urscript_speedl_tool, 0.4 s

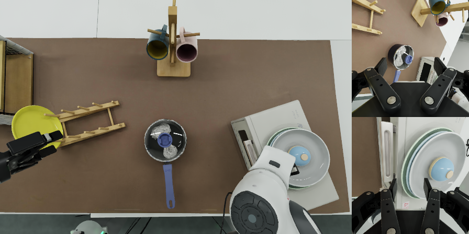R 296 594 -88, 51 85 9, 78 -51 36, 50. L -303 504 -5, 58 71 40, 58 -70 41, 87. Camera 864, 1 99 12, 100 -1 0

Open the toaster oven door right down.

speedl(in_tool([-0.009, -0.156, -0.001, -0.68, 0.09, 0.15]), a=5) # right
rq_move(146) # right
speedl(in_tool([0.000, 0.000, 0.000, 0.00, 0.00, 0.00]), a=5) # left
rq_move(0) # left
